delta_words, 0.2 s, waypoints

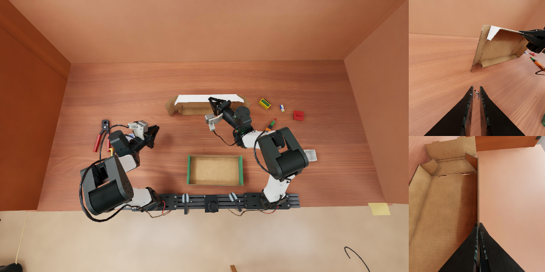R 28 732 400, -69 8 72, 0 -99 11, 2. L -229 803 291, 55 33 76, 83 -23 -51, 10. Camera 878, 0 95 30, 100 0 0

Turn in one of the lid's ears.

R right 2 down 1 away 9 tipaway 1 close 2 L down 1 tipaway 0 open 1
